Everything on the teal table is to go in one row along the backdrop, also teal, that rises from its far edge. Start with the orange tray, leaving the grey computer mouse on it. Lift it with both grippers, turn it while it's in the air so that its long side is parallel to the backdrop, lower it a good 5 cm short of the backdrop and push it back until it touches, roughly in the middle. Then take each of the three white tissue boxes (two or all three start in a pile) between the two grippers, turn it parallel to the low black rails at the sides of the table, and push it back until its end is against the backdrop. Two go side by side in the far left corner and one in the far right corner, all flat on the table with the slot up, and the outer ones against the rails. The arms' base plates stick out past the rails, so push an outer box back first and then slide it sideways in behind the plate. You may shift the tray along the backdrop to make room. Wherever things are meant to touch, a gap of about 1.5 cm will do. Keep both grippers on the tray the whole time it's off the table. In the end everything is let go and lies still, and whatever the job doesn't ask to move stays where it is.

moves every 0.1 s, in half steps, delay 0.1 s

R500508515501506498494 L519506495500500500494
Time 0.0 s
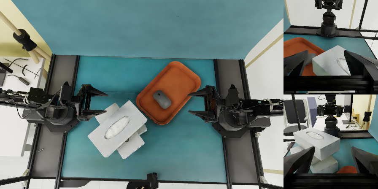C571 R546678301400498507507499600065 L462684304600501495495494400065

R503514531501510498494 L538512491502502501494
R503522546500516496488 L557512486502502501488
R501530558502520494491 L569504482501502498491
R499534558501520492488 L574496482498498495488
R499534558501520492492 L574496482495494496492
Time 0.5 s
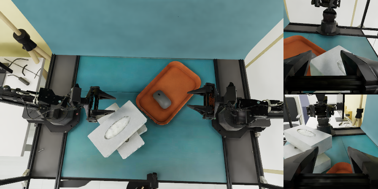C571 R546682308401501515515498599050 L471689303600504496497493400049

R501532558499518491492 L574492482489484496492
R502532559497518490500 L574492482484478498500
R504534562497518490500 L572496481477470499500
R505534558499518491500 L570494485475464499500
R505534558497516490500 L570496487473462498500
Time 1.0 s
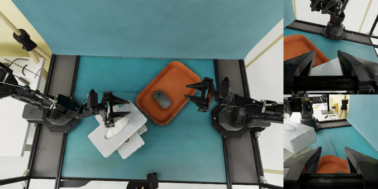C571 R546689321405508529529498596040 L489690300599506515516481403040

R505532558495516490500 L569496484473462498500
R509532559495516490500 L569494484473462498500
R508530557495516491500 L569494482475462499500
R510526558492516493500 L568496481474464500500
R510526556492514493500 L566496479474464500500
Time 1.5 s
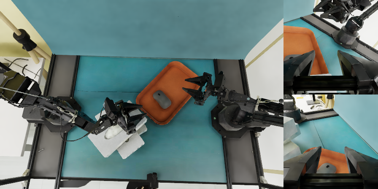C571 R548698333409518538539500592040 L504693298590513542544463418040

R511524558492514493500 L566496479475464499500
R510520558491514494500 L565496478475464499500
R511520558491512494500 L563498477475464499500
R512520556491512494500 L563498476473464498500
R514520557491512496500 L562502475473464498500
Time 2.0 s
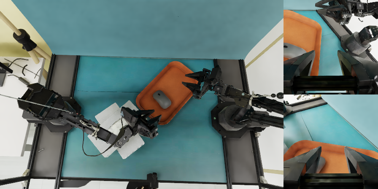C571 R550706343414527544547504588040 L518697295575524562564451441040

R514520557491512496500 L560504474473464498500
R518522559488512497500 L553512474474464500500
R518522557488512497500 L548514476475464499500
R521520556488512497500 L532522478473464498500
R520520553488510497500 L517528483473464498500
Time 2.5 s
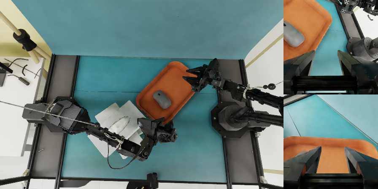C571 R554715355420538547555512583040 L531706289551541576579444477040

R522524554488510497500 L501532492473464498500
R524524554488510497500 L488532497474462496500
R523524552487510499500 L478530502472462495500
R525526551485510500500 L471528503472462495500
R524524553485508500500 L467526508471462497500
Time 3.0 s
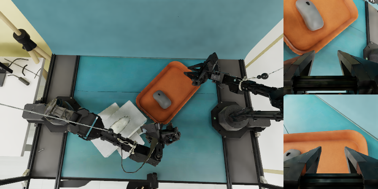C571 R558722363424546546560520578040 L528719288529555578582444509040

R524524553487508501500 L465526508473464498500
R523528550487506501500 L465528512473464498500
R521526549487506501500 L467526513474464496500
R517514539491504501500 L477512510482476497500
R512510535493502502500 L480510512486480499500
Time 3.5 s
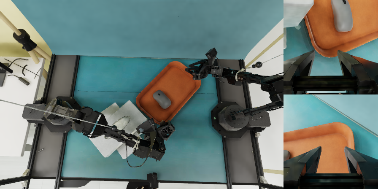C571 R563731372426553542563530572040 L521730290507570571575450542040

R509510532496502500500 L483510510486480499500
R509510532496502500500 L484510509486480499500
R508504529497502501500 L488502508488486497500
R507500526499502504500 L493498508490488498500
R505496526499502502500 L495496507493490497500
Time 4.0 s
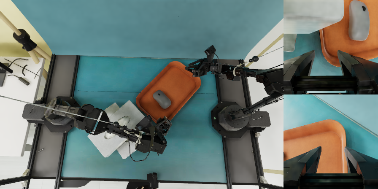C571 R564736376426556538563535569040 L517737293496577564569455558040

R506496524 L498494506493490497500
R504496523501502503500 L498492506493492495500
R506498524499502502500 L500492506493492495500
R506498524 L500490506493492495500
R506492522 L500488504493494495500
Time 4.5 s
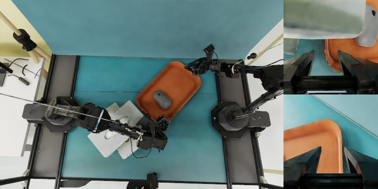C571 R564738379426557536562538568040 L516741294490580559564459565040

R504490517 L500484504495496496500
R505486515 L502482505498498495500
R503486514 L503482503498498495500
R504486512 L505482504498498495500
R506484513 L505482504498498495500
R505488510 L505482504498500495500
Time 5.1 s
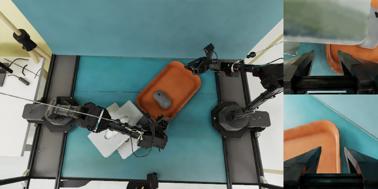C571 R564739380426557536563538568040 L515741294489581558563460566040

R501488509 L505480504498500493500
R500492504 L505482504498500493500
R499494502 L505482504
R499494502 L505480504498498493500
L505480504498498493500
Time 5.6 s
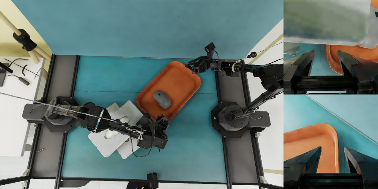C571 R564737381426556537563538568040 L516741294490581558563460566040

L505480504498498493500
L505482504
L505480504498498493500
R516504487496500499500 L510470506498500495500
R534510475495500496500 L515462510498500495500
R540518464493500495500 L528460522494500493500
R536528458491498494500 L538460530492502493500
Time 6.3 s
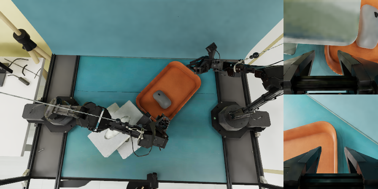C571 R568737379427557537563537568040 L517740295489581557563461567040

R515540461491498496491 L545468539490504492500
R501550464491496496491 L548474542489506489500
R488554470490498498493 L550478537487506489500
R481554471492498499500 L550482532485506488500
R481546473492498499500 L545484518485506488500
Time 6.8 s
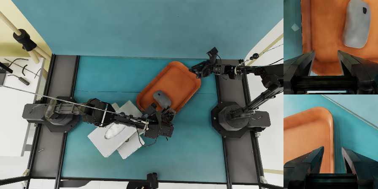C571 R569744376428559535563537568030 L525741304492586550563465569040

R485538477492498499500 L541484510487506489500
R491526479494498500470 L530478501493504491500
R495520481494498500470 L519472497497504492500
R495516479494498500483 L510468495498504493500
R499516480492498499492 L510464495499504491500
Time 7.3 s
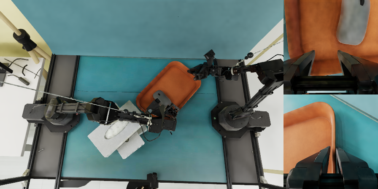C571 R568747375427559535563537568008 L529743305494589546563468570040

R499516480494498498492 L510464497500504494500
R498516482494498498492 L508464497500504494500
R517514490494500498492 L508466497500502494500
R537514493 L508470497500502494500
R556512500 L507472498500502494500
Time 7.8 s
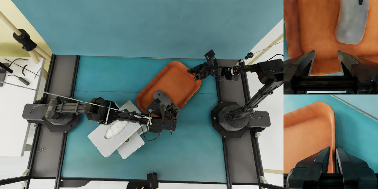C571 R568747375427559534562538568008 L530742305495589546564467570040

R566510507497502497493 L505480498
R568512512 L503488497
R564508517499504497492 L501496496
R554510515
R500500500500500500493 L500500500
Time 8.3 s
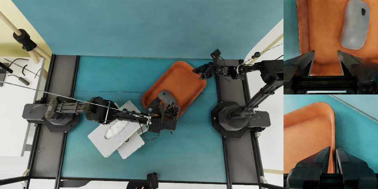C571 R576747375426559532561540569008 L530739305497589546563466569040

R500500500500500500493 L500500500
R487500495
R496502494
R496502494
R496502494
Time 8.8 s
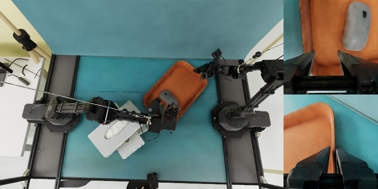C571 R577747376426558533562540568008 L531739305498589546563466569040

R496496494503496497493
R494492493504496495493
R499490497507498494493
R505490498507498494493
R522490509507498494493
R533490513506498496493
R534492518506500496493
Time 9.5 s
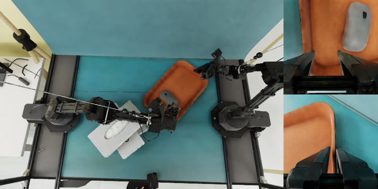C571 R578746375427560534562537569008 L531739305498589546563466569040

R532490521507502498493
R529490520507502498493
R531492521
R529494520
R523494518
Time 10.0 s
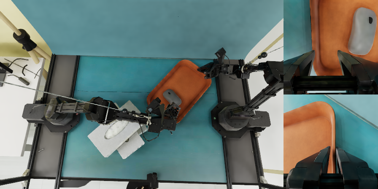C571 R583746377428560534562535570008 L531739305498589546563466569040

R521496517
R521498517
R526498517
R522498515
R518498514
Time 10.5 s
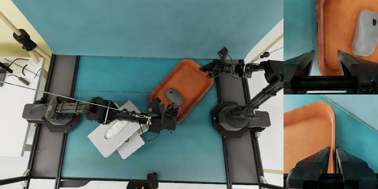C571 R586746378428560534562535570008 L531739305498589546563466569040

R512496513
R510496513
R510496513
R510496513
R508496512
R505498509
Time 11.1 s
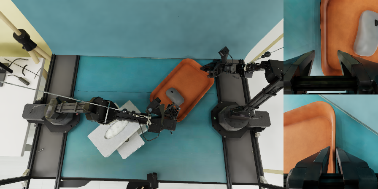C571 R587745379428560535563535570008 L531739305498589546563466569040

R502500505
R503500503
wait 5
L496508511500498500494
L490518524503498499494
L489530532503496499492
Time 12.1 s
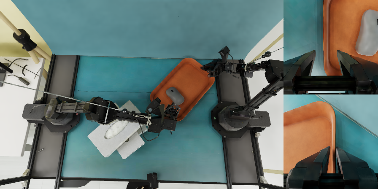C571 R588745379428560536563534570008 L530740305498589546564466569036

L490536537503496499495
L492544536502494501500
L494546532501496503500
L496532522501496503470
L492528514503496503470
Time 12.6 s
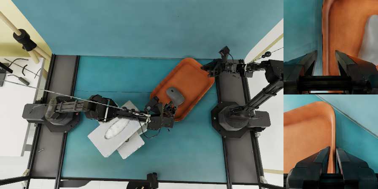C571 R588745379428560536563534570008 L529747310498588547563465569024

L492524510502496505484
R497500497 L491524512502498505493
R495500496 L491522512500498504493
R497500497 L491524512500498504493
R496486499 L496496511501498503493
R496472500 L502468512501498498493
R501466492497504503492 L493460519500504500493
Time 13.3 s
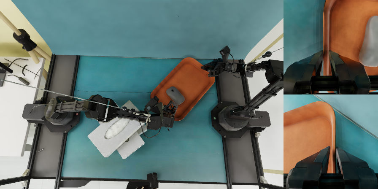C571 R588745380429560536564534569008 L529747310498588547563464569008

R504470478496508505492 L485456526500508500493
R517474472497520503492 L474460544500520500493
R525482465497528503493 L468468554500528500493
R525486465497532501493 L462474569500532500493
R523488464497534503493 L459478572500534500493
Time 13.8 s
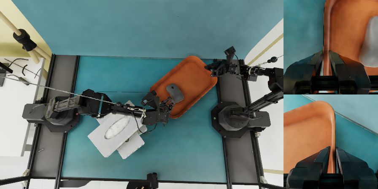C571 R593739377433560544572535560008 L525742316503588547571465561008

R510490463497532503493 L458482574501532498493
R503490465497530503493 L457482571501532498493
R492494465497526503493 L455486570500528500493
R485496466497524503493 L453486565500526500493
R475498471497522503493 L450490562500524500493
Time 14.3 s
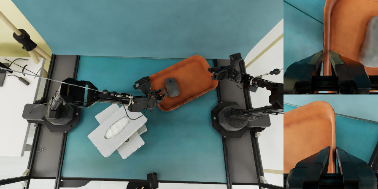C571 R596737372446559559584535541008 L516740329514588544584465542008

R467500474497520501493 L446492560502522501493
R457502479497518501493 L442496554502520501493
R450504480496514500493 L438498549500516500493
R443506482495512502493 L434502543500514500493
R438508484497510503493 L432504536500514500493
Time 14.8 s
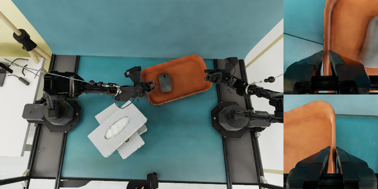C571 R590735370456559567589535528008 L503739340520589542589466529008

R433510484497510503493 L428510530500512500493
R430510487499510504493 L426514529500512500493
R427512482499512504493 L425516526501512503493
R428510480499512504493 L424516528501514503493
R430512470499516504493 L427518527500516500493
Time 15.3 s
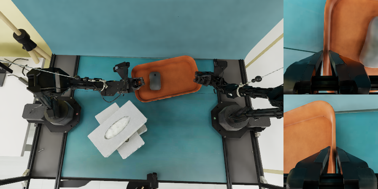C571 R577737368462559571592535520008 L488741346524589539592466521008

R431514462499518504493 L429522528500518500493
R437516453499520502493 L433524529499522502493
R442516451499520502493 L440522528497522501493
R458510464499514502493 L460516519497516501493
R466510467502512501493 L469518514498512499493
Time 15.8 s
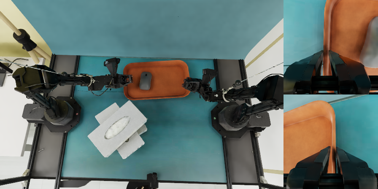C571 R566740360473560575593536505008 L474744352529589535594466507008

R469510469502510501493 L474520511498510499493
R472510472503508499493 L476520512498510499493
R479512481 L482522508497506501493
R485512488503502499493 L486526503
R489514489 L487528499
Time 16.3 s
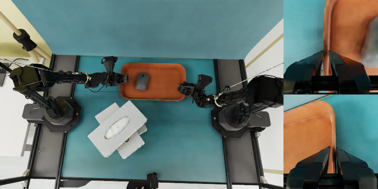C571 R562743355479560578593536497008 L470746355532589533594466499008

R492512493 L492528499497502503493
R493512495 L492532499
R493514495 L491536496
R493514495 L491540496
R493508497503494499493 L490540494495500507493
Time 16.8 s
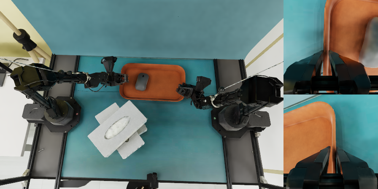C571 R562746354481560578593536495008 L470747356534588533594465498007

R500500500500500500493 L500500500500500500493
R500500500 L500500500
L498494499
L498494499
hold
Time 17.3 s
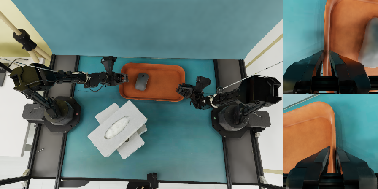C571 R561746355481560578593537494008 L469746356534588533594465498007

hold
hold
hold
R502502505 L502504507500500500494
R503502514 L502508512
R500502526 L503508525500498500494
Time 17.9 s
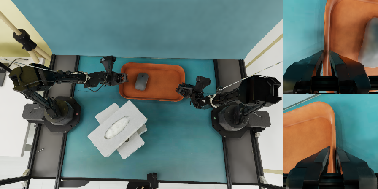C571 R561746355481559578593537495008 L469746356534588533593464499007

R498504538500496500493 L506508535
R498504549 L504510545499496502494
R497502552 L503510546
R496502537 L502510533
R495500535500496500492 L502510529497496501494
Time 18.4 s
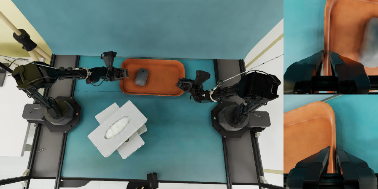C571 R561746364480559578593537496008 L470746363534588534593464499007

R498500533 L500512526
R496500533 L502510527
R496500522 L502510518
R495500519 L500510515
R495500519 L500510515
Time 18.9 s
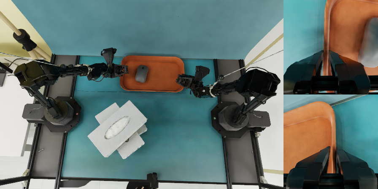C571 R561746369479560577593537497008 L469746368533588534593464501007

R496500520 L502508518499498502494
R497500518 L502510516
R500500517 L502510516
R499498519 L502510518
R499498514 L501510513
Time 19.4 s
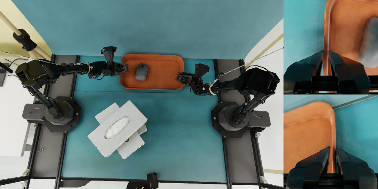C571 R562746373479560577593537497008 L470746371533588534593464501007

R496500509 L501510509
R496498505 L500510504
R497500503 L500508506
R497500503 L500510504
R497500503 L500508504
R496498505 L499508502
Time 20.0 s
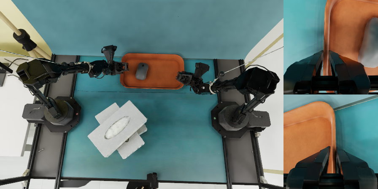C571 R562747374479560577593537497008 L470746372533588534593464501007

R497498503 L499506504
R497498503 L499506502
R497498503
R497498503
R497498503
R497496501502498501514 L499502497500500500514
R499498497 L498500495500500500505
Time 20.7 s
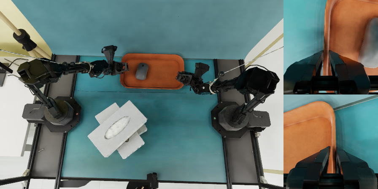C571 R562747373479560577593537497009 L470747372533588534594465501008

R501492496500498500515 L496494494500500500516
R507486494500500500505 L491488490498498499510
R511468487500500504515 L486468486499500497520
R516454481499500508513 L482450480501500498514
R506446468493496517517 L484442470502502494517
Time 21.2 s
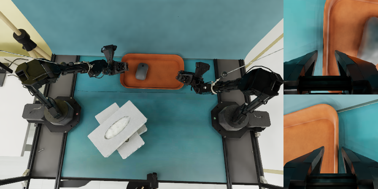C571 R562743373477559577593537500033 L469744371533588534594465500033

R493446458490492526511 L488444461503506493510
R479448451487488533514 L499446452506510491513
R469452447483486536509 L506450446506512491509
R466458446482484534511 L509450444506512490512
R464464445479482532507 L507454445504512489507
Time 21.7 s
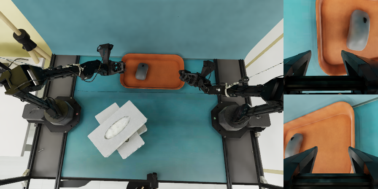C571 R557730364456557569581558504057 L469731364541584536591459492058

R463466442478480528507 L509454445507512488507
R463468442480480524500 L509458445507512488500
R463468442479482520500 L511462446508514486500
R461470441478480517500 L509464450510514485500
R457466444477480515500 L505470455511512483500
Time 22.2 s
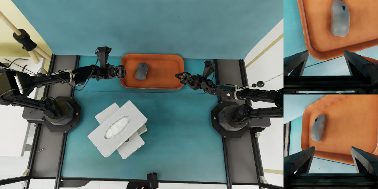C571 R549723353438557554569572503064 L471722356551577537586452482064

R454462447479480511500 L504474458511512483500
R452462447480480507500 L502478462509510482500
R451462444480482507500 L502480462509510482500
R453464445480484503500 L502484462507512483500
R451462444480484501500 L502484462507514483500
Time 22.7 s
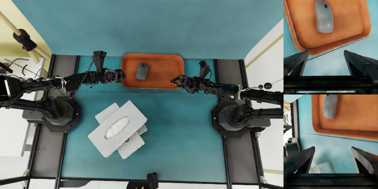C571 R540717342429561535565576501064 L473715349564566540577442472064

R453464445483484495500 L502486462505514483500
R453464445485484494500 L500486461505514483500
R453466445487486490500 L501486460502514484500
R451470444487486489500 L499488459501514486500
R451472444490488487500 L497490458500514485500
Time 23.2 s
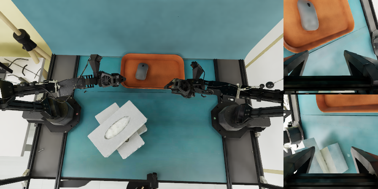C571 R530711330429567519568573498064 L474710343576554536565434463064

R451474444491490486500 L496490460500514485500
R453472445494494487500 L497490458497516486500
R452470442495494485500 L497492458496516488500
R452472442498496484500 L498494456498514488500
R467482463500498489500 L497500471496514494500
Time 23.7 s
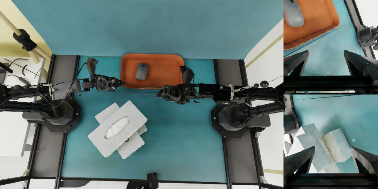C571 R521706318436576511577564499064 L474705337585544530553427457064

R468480462501500492500 L495500470493516495500
R463478457502504490500 L494500467495518496500
R455474446503504488500 L491498464498522495500
R453474440506506490500 L489498461501522498500
R452474442508508490500 L489500463499520497500
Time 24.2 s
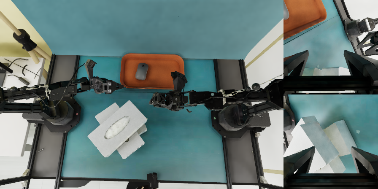C571 R513703309444582514582557499064 L474702330591537520542421455064

R454476443509512493500 L489502461497518497500
R454476443510514495500 L489502463493516497500
R453476445513518499500 L489502463492516499500
R452476442514520501500 L489504463491516501500
R454478443516522504500 L488504465493516502500
